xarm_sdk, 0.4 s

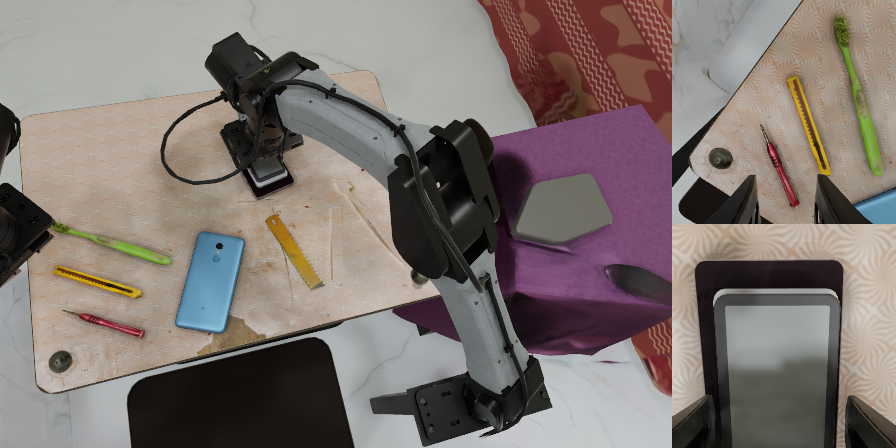R 461 -67 33, 25 5 -97, 26 -97 2, 65. L 299 244 153, 9 10 -99, 65 -76 -1, 29. Camera 62 1 728, 33 -21 -92, -25 -96 14
right.set_servo_cartesian([460.8, -67.2, 33.0, 179.0, -14.4, 15.1])
right.set_gripper_position(559)
left.set_servo_cartesian([299.2, 244.3, 153.3, -179.3, -7.7, 40.5])
left.set_gripper_position(254)

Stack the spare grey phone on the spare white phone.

right.set_servo_cartesian([460.2, -68.2, 77.3, 179.0, -14.5, 15.1])
right.set_gripper_position(564)
left.set_servo_cartesian([299.1, 244.4, 153.5, -179.3, -7.7, 40.5])
left.set_gripper_position(259)
